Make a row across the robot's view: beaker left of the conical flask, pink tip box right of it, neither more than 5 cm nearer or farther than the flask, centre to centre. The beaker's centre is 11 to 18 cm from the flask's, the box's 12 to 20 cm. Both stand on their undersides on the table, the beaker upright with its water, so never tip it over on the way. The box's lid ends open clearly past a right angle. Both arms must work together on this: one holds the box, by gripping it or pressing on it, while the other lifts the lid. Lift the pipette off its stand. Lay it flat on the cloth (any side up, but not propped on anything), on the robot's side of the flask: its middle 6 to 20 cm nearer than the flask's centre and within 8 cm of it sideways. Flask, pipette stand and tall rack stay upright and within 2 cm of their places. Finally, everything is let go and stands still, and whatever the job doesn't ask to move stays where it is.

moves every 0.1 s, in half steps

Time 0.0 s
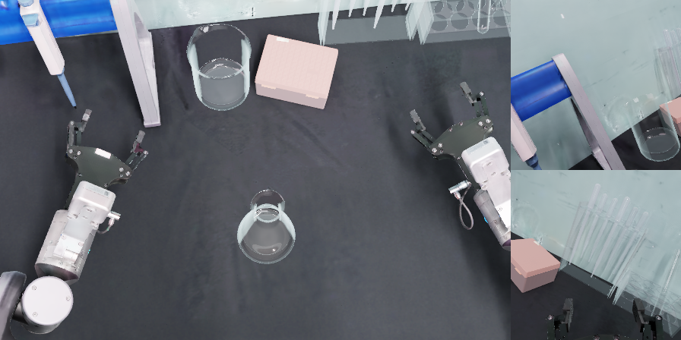C570 R564720361461509592585464540070e615696227 L451720350522509597590536476069e423694211

R478498507494502502494
R457496516490504504494
R435486523488504505487
R429486525486506505490
R429482523488506507494
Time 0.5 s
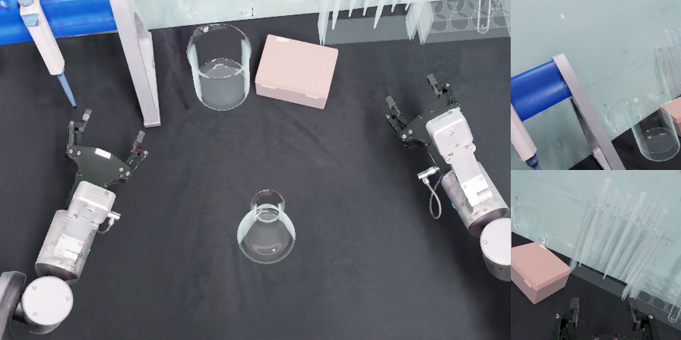C570 R553720365465519592587471539056e609698232 L451720350522509597590536476069e423694211

R429484523488506507490
R429486527486506505490
R429484525486504505494
R429484525486506507489
R429486527486506507490
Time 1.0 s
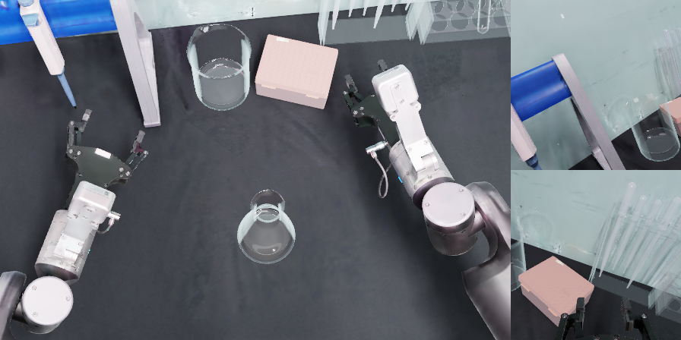C570 R537719371470531590591480537040e595700241 L451720350522509597590536476069e423694211

R427488525486504505494
R431486525486506505490
R427484525486508505491
R429484525486506505494
R429484525486504507500
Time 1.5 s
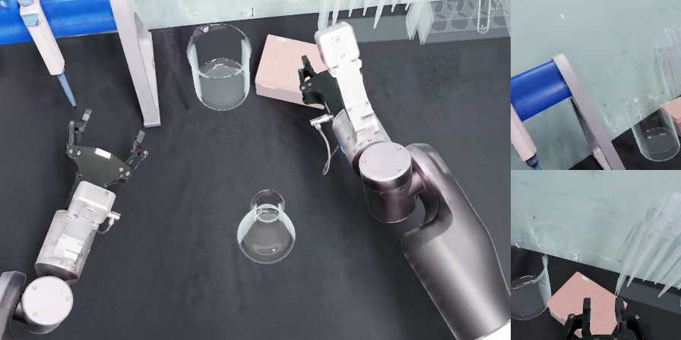C570 R520717377474542587593489534028e579696252 L451720350522509597590536476069e423694211

R431484527486506507500
R433484525486506505500
R435486523486506505500e450452548
R443490521488506505500e460450544
R455490520494504500500
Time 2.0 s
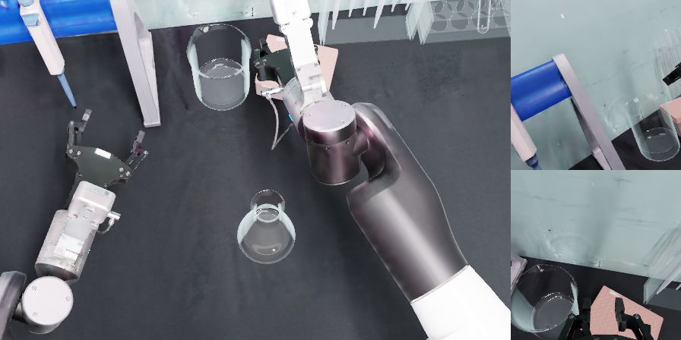C570 R506716382477552582596497529028e565686261 L451720350522509597590536476069e423694211

R461492514494502502500
R467496510494502502500
R476496509496502502500
R480498507496502502500e495472520
R484500507e499472522
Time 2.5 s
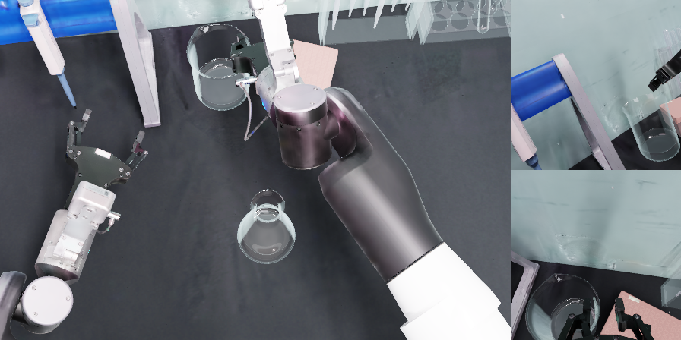C570 R498717384477556580596500527028e559679266 L451720350522509597590536476069e423694211

R492496510500502498500
R492500508
R484500505496500500500
R488498503
R496492504
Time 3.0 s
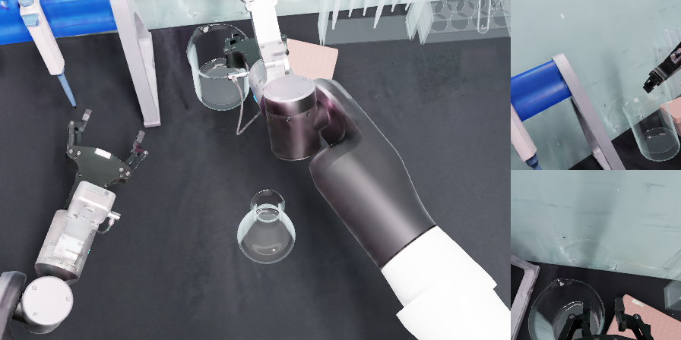C570 R496717385478558579596500527028e557674269 L451720350522509597590536476069e423694211

hold
hold
hold
R498506500
R498512502
R498512502498500500500
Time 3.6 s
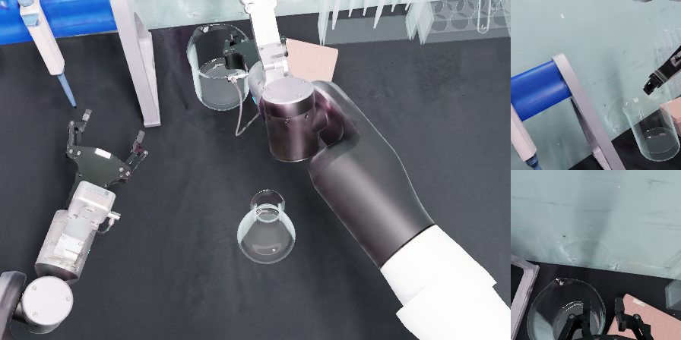C570 R496719385478558579596501526028e557673269 L451720350522509597590536476069e423694211

R498510502
R498508502
R498510502
R498510502
R500510502
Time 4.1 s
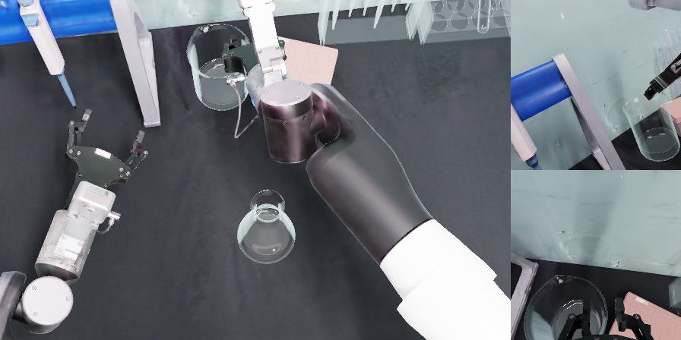C570 R496722386478558578597501526028e557671270 L451720350522509597590536476069e423694211

R500510500
R500510500
R498512500
R500510500
R500508502
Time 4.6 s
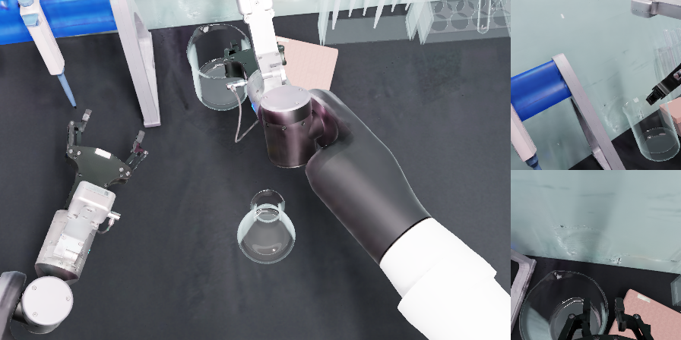C570 R496725386478558578596500526028e556670271 L451720350522509597590536476069e423694211

R500510502e498482508
R502510502
R506508504
R502510502
R498508502
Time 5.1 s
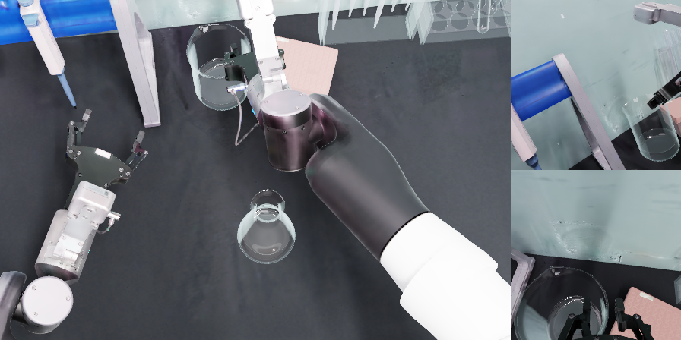C570 R496727386478558579597502526028e556668272 L451720350522509597590536476069e423694211

R500510502
R500500500500500500500
R500500500
hold
hold
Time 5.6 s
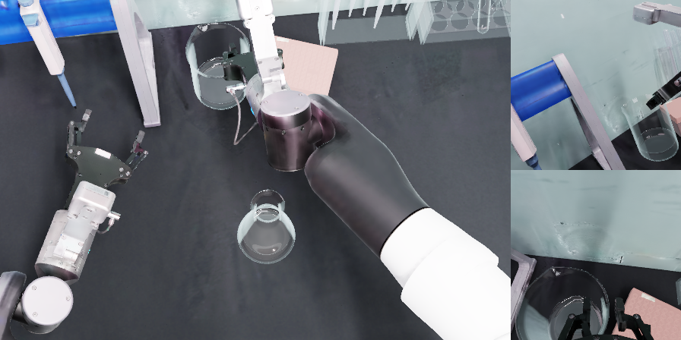C570 R495727386477557579596502526028e556666273 L451720350522509597590536476069e423694211

R502502500500500500472
R502502500500500500472
R502502500500500500483
R502506498500500500491
R502506498500500500491
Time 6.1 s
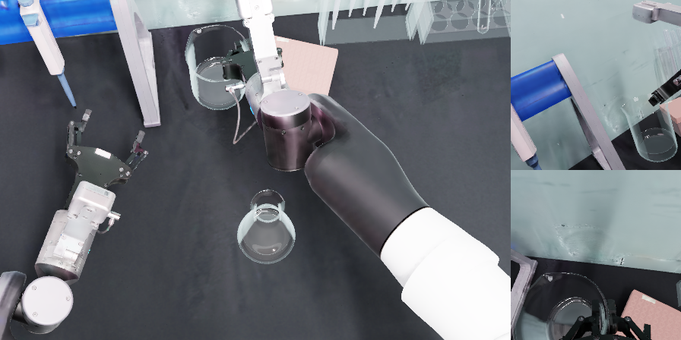C570 R495727386477557579596502526009e556666273 L451720350522509597590536476069e423694211

R502506498500500498491
R502504498
R504504498
R504506498
R504506500498500500491
R502504500496500502491
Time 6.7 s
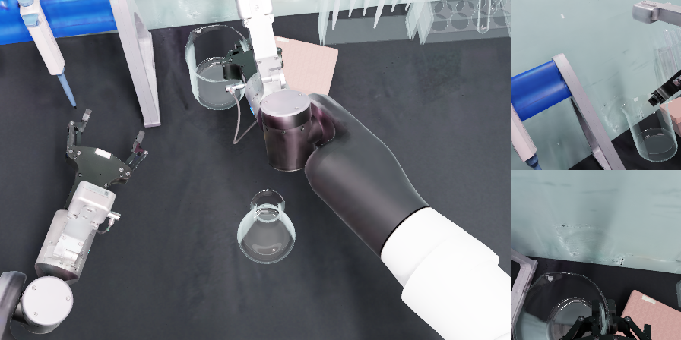C570 R495727386477557579596502527009e556666273 L451720350522509597590536476069e423694211

R502502498
R502498496496500504491
R500494496494500506491
R500484498494500506491
R498474498496500506491
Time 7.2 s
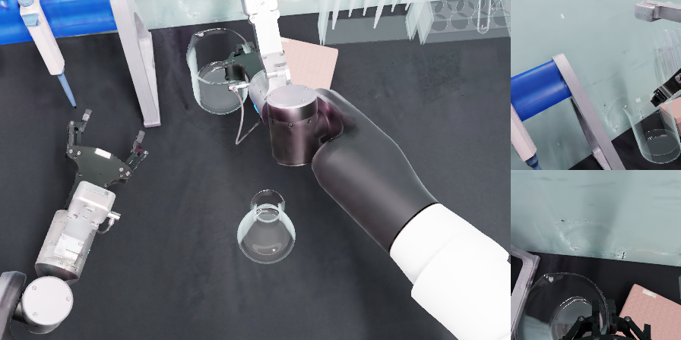C570 R496727385475560576596506527009e558666274 L451720350522509597590536476069e423694211

R498464500498500506492
R498460502500500506492
R496462502500500506492
R496468502
R496474504
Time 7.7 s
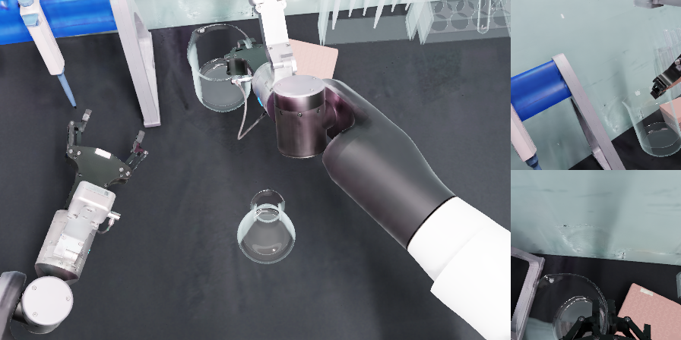C570 R496722384474562574596509526008e564665275 L451720350522509597590536476069e423694211

R494480506
R496484506
R494486504
R492486504
R494486504
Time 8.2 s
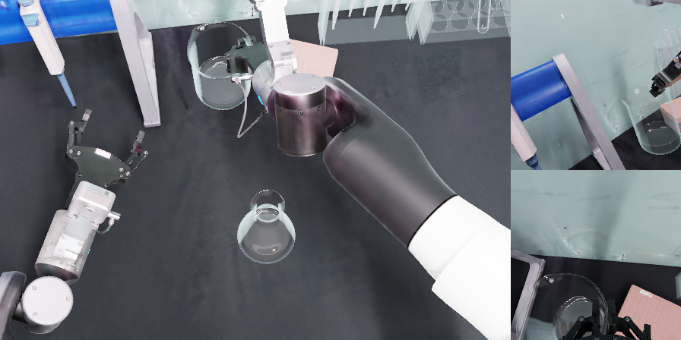C570 R496721384474562574596509526008e564665275 L451720350522509597590536476069e423694211

R494488504
R496492502
R498496500
hold
hold
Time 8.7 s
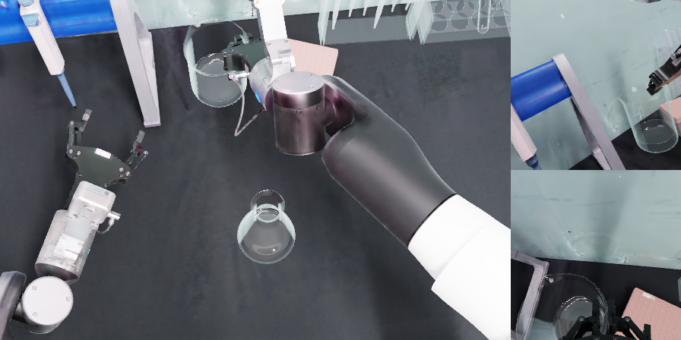C570 R495720384473561575596510527008e564665275 L451720350522509597590536476069e423694211

R504502502
hold
hold
hold
hold
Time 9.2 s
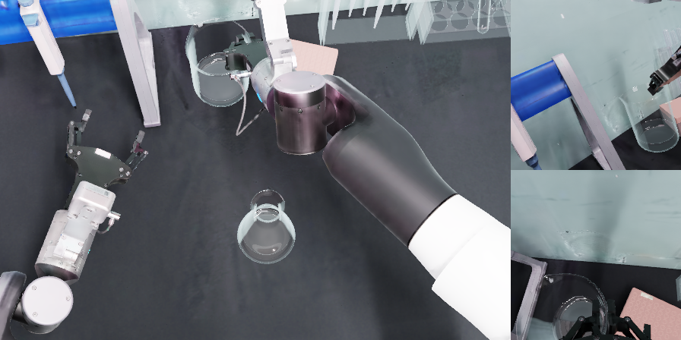C570 R496720384473561575596510526008e565665275 L451720350522509597590536476069e423694211

R493494486 L490498502500500500483
R489488471 L478496503500500500483
R484490453498496502492 L470494503500500500471
R485492445 L468494502500500500480
R483494437498496500492 L470494505500498500470
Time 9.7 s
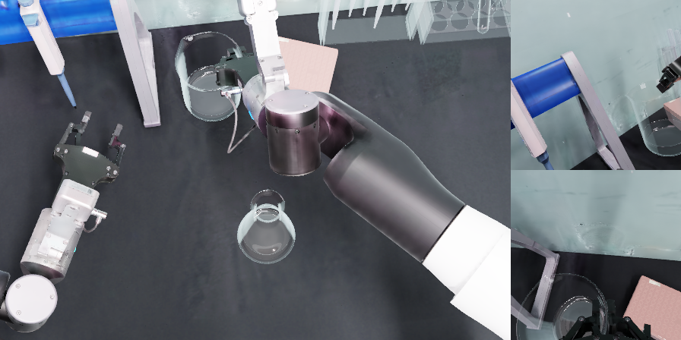C570 R492716375472561574596510527008e571668275 L446720351523509597590536475033e422693211

R477496431498494500492 L470494505500498502480
R486502453 L480496503500500500488
R486506453500496500492 L480494503500500500481
R485504441 L478494503500500500483
R484504451498496500492 L480494503502498500492
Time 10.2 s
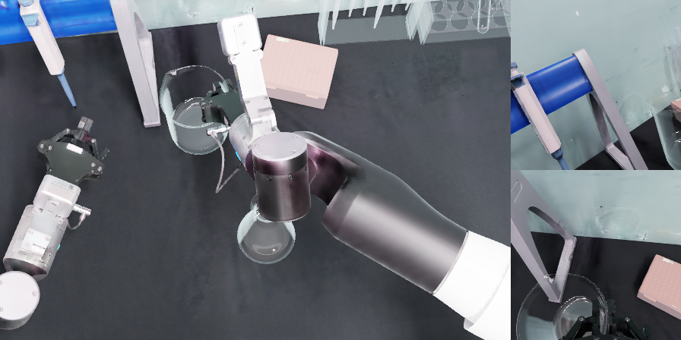C570 R487715361470561573595510530008e576673273 L442719351523509597590536475000e420691211

R482508451 L488498501
R487510441500496498492 L496500500
R482508451e508506496
R484512451e506506496
R487508445500498496492
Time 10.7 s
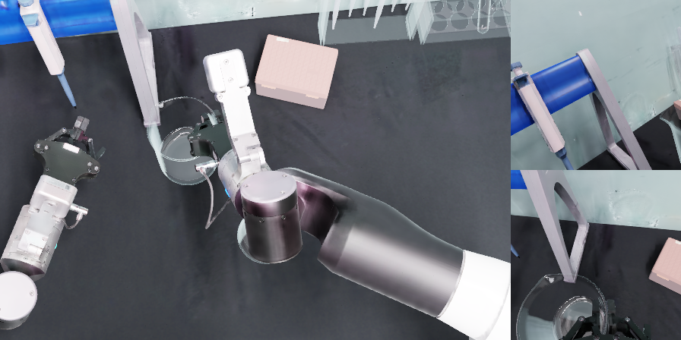C570 R484716349469561573594510532008e578676271 L441718351522509597590536476000e420691211

R482508453
R484514451498494500492
R481516439
R484514449
R484514453498496498492
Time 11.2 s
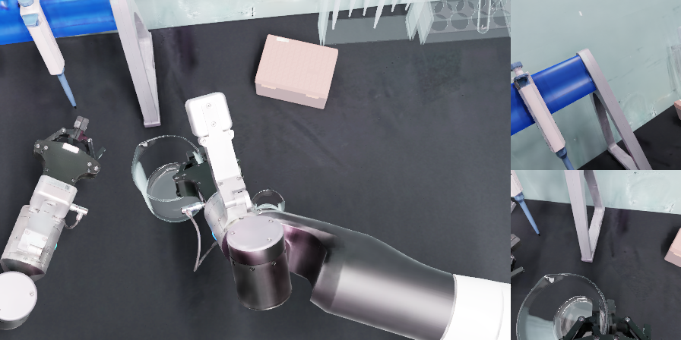C570 R480718337467562571593510535008e578680268 L441718351522509597590536476000e420691211

R486514451500496498492
R484514449
R488514457498496500492
R490512467
R493512472500496498492
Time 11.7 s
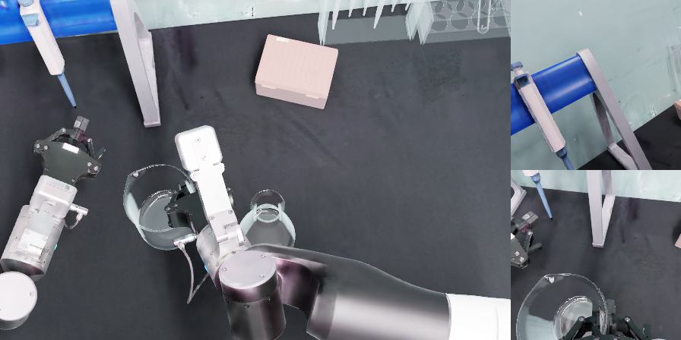C570 R477720328465562570592510537008e578682266 L441718351522509597590536476000e420691211

R493510476
R495506482
R497506486
R495506484
R495508482
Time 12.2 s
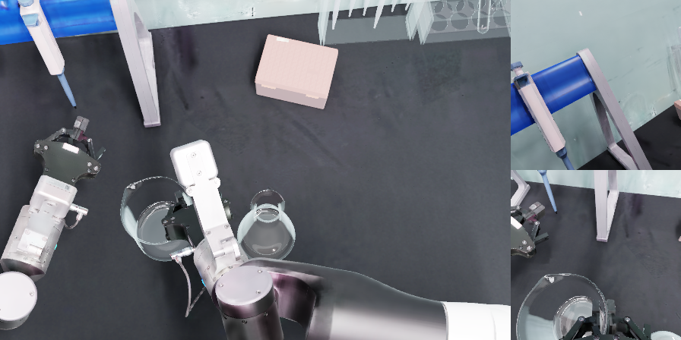C570 R476721325465562570592509538008e578683266 L441718351522509597590536476000e420691211

R495508480
R497506486
R498504492
R498502496
R498502496
R498502496
R500502496
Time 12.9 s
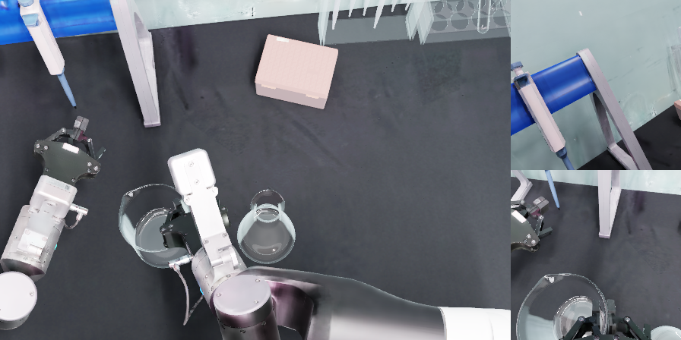C570 R476722322465562570592509538008e578684265 L441718351522509597590536476000e420691211

R500502498
hold
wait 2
R500508500500498500492
R502514500
R504512500
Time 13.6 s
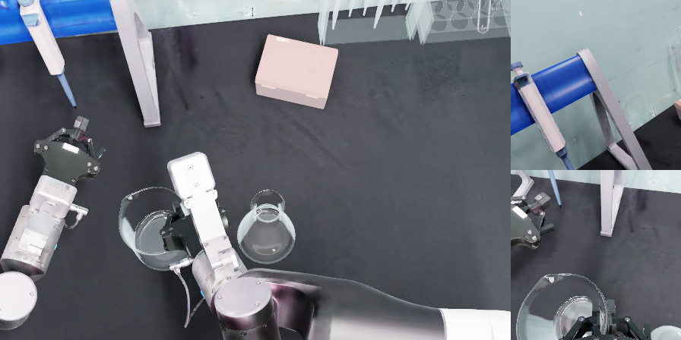C570 R476724322464562569591509539008e578684265 L441718351522509597590536476000e420691211

R504512502
R502512502500498500492
R502514500
R502512502
R502512500
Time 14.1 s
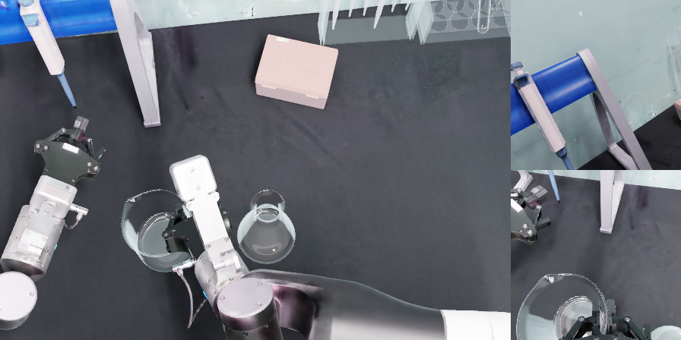C570 R476727322463562569591509540008e579685264 L441718351522509597590536476000e420691211

R500512500
R500512500
R500500500
R500500500
hold
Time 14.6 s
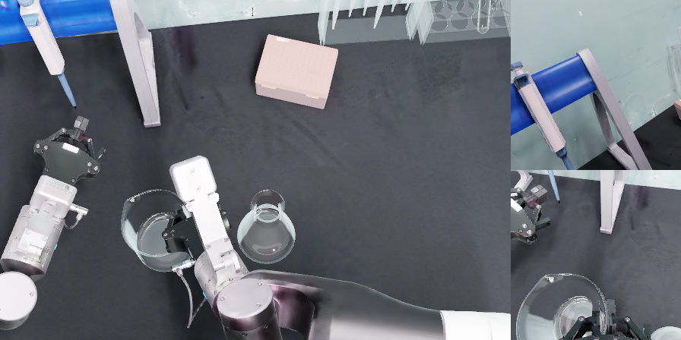C570 R476727322463562569591509540008e578685264 L441718351522509597590536476000e420691211

hold
R500502500500500500518
R500502500500500500518
R500500500500500500514
hold
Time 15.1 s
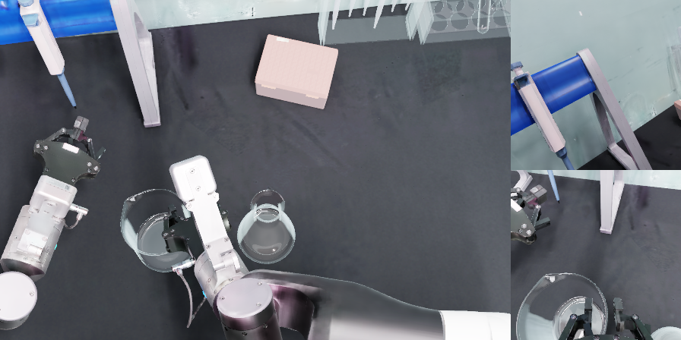C570 R476727322463562569591509540024e578685264 L441718351522509597590536476000e420691211

hold
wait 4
R500488500
R500476500
R502446504
R502424504
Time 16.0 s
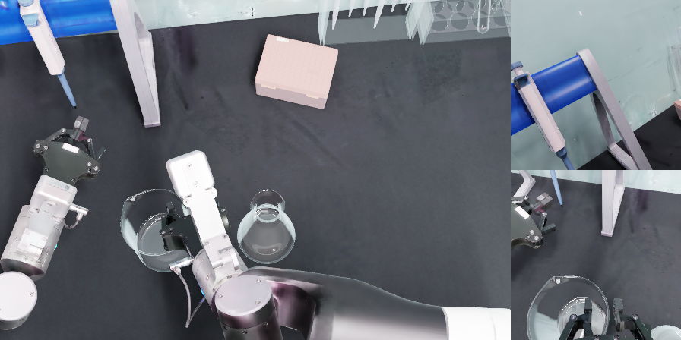C570 R476720322464563569591509540025e579683266 L441718351522509597590536476000e420691211

R509410518504498502500
R517410531
R538434546504498498500
R548456552504496498500
R555470555504496498500
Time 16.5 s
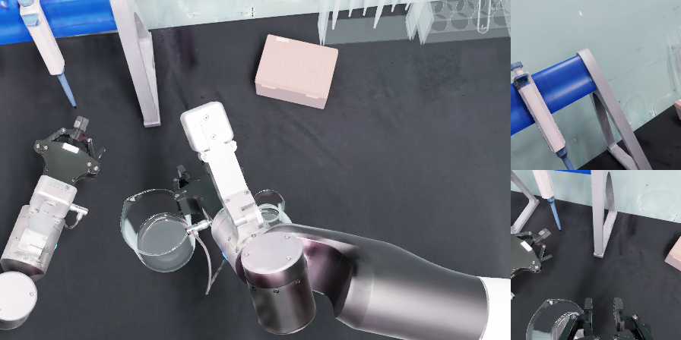C570 R482705330461561568589508545025e585677270 L441718351522509597590536476000e420691211

R557480555504496498500
R559492555504496496500
R560498551
R546496540
R537500532502498498500
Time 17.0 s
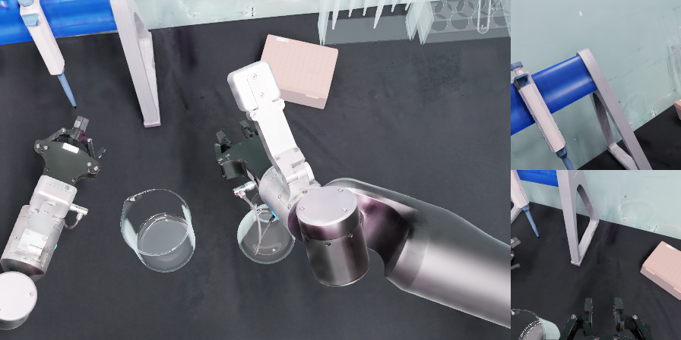C570 R493703340459561568588506548025e595672271 L441718351522509597590536476000e420691211

R531502527
R533504528
R525504521502500498500
R521504517
R519504515
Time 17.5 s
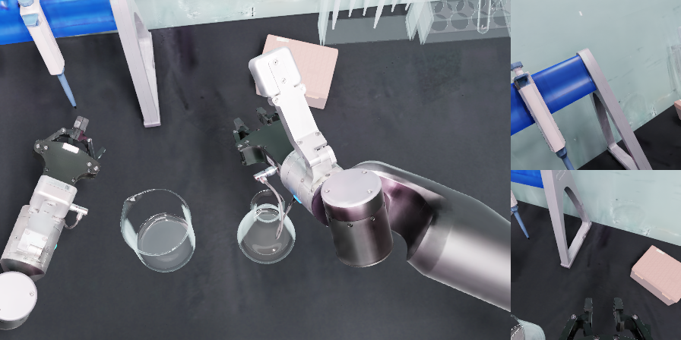C570 R498704344458560568587505549025e599671270 L441718351522509597590536476000e420691211

R517504513500498498500
R517504513
R517504513
R514504511
R510502506
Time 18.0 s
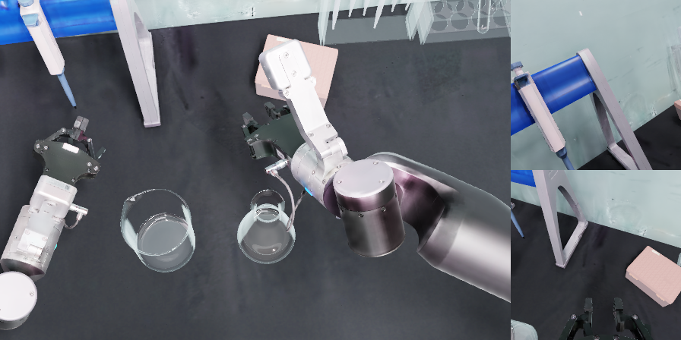C570 R501704347458560568586504550025e601670270 L441718351522509597590536476000e420691212

R508500504
R504500502
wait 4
R517514513502500500500 L512496507498506508500
R531528523 L525494515495510514500
R547546530500500498491 L541484522493512522500
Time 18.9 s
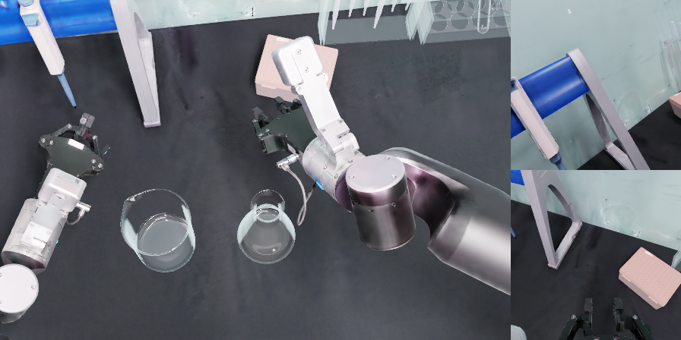C570 R505707350457559568586503551023e604669269 L444719353525514596586542472000e419690214

R549552532500498498491 L553480525493514526500
R539540524498500498494 L541480518497512518500
R539538524498502498493 L541484516495512518500
R539542528500500498494 L551490518493514524500
R537540524 L543482518497512518500
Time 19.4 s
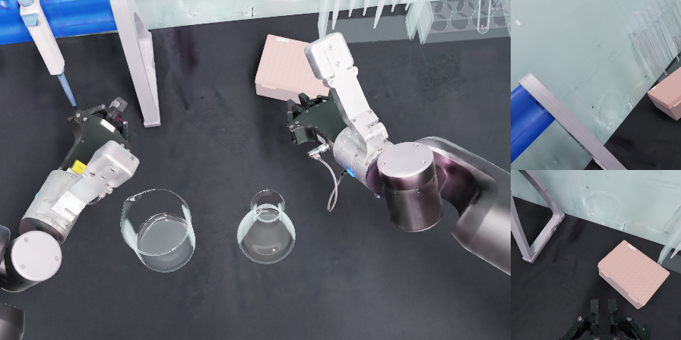C570 R514716357457559568586502552011e608669267 L454716357531524592574554461000e418688220

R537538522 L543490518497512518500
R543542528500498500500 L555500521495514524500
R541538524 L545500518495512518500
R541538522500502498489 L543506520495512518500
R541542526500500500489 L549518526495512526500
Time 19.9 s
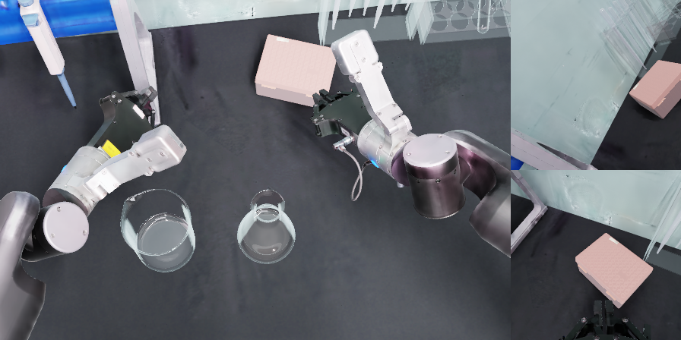C570 R523724363457559568585501553004e610669266 L464717362535533588559564452000e420686228

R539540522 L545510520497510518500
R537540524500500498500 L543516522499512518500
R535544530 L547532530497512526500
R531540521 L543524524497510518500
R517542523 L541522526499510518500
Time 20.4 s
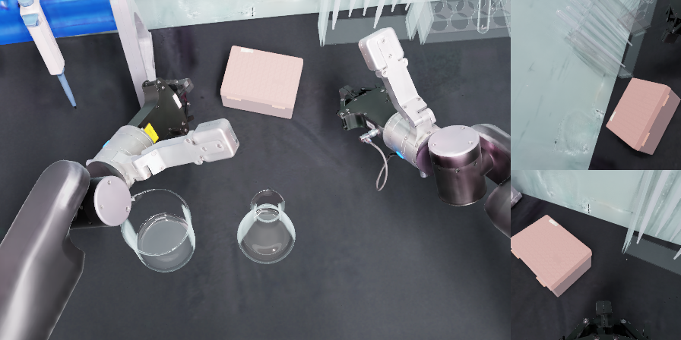C570 R533734371457559568585501553000e608670267 L476723369536543583539574445000e427684240

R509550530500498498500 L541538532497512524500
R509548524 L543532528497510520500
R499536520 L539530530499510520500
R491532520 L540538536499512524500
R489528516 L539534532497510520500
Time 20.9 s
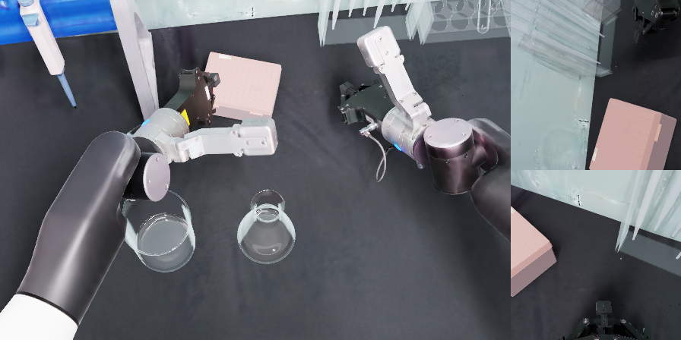C570 R534744378458560568585500553000e600672269 L486733377534551579519579441000e438681252

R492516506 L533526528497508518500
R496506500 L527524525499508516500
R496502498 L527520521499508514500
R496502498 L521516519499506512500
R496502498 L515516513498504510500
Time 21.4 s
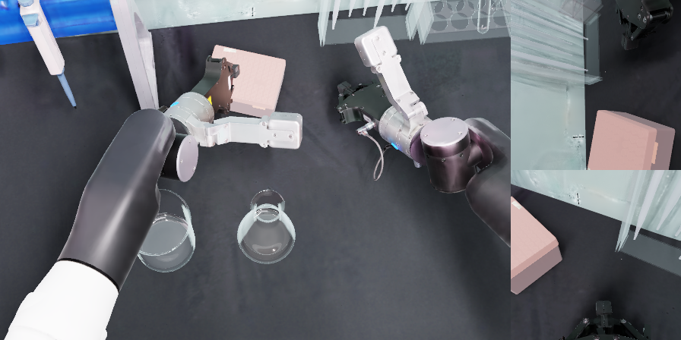C570 R534745378458560568585500553000e598673270 L492737383533555577505580440000e449677260

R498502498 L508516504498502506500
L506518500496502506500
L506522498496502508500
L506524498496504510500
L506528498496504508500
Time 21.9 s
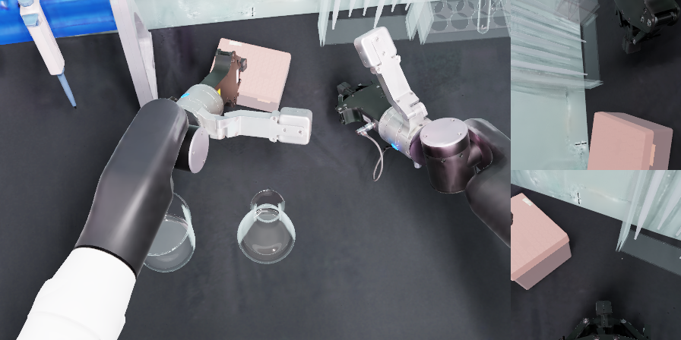C570 R534745378458560568585500553000e598673270 L495737386532556577501581441000e454675263

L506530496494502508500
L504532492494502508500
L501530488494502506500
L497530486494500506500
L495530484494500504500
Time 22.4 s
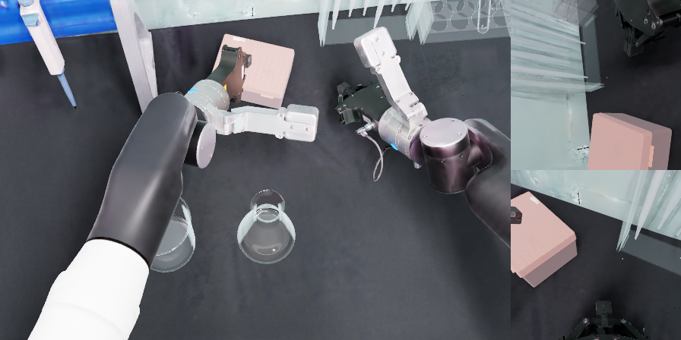C570 R534745378458560568585500553000e598673270 L496737387531556577499581441000e458673264

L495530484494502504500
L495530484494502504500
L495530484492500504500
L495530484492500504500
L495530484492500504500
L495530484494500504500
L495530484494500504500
